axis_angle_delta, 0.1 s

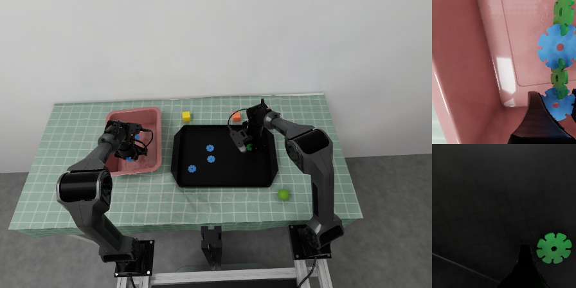R 384 -156 26, -1 -1 -100, 93 37 -1, 47. L 344 327 79, 10 17 -98, -14 -97 -18, 31. Camera -111 20 932, 49 -3 -87, -8 -100 -1

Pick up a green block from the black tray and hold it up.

right position: 0.0 0.0 -2.0; rotation: 0.25 -0.60 -0.76 0.6; gripper: 4.8
left position: 0.3 -0.2 -3.0; rotation: -0.13 -0.99 -0.08 4.9; gripper: 2.0
